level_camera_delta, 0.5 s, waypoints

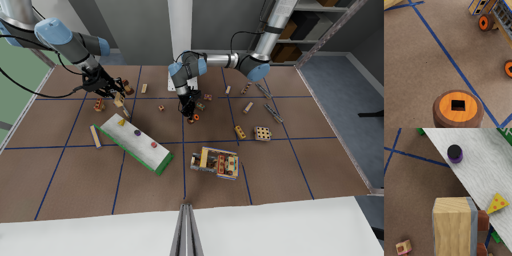R -370 524 418, 18 98 -5, -91 15 -38, 44. L 30 675 391, 31 83 -46, -50 -27 -82, 31. Camera 809, 4 91 42, 100 -5 0

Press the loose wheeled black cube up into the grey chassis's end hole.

R539512503498499490460 L510488507500504513469
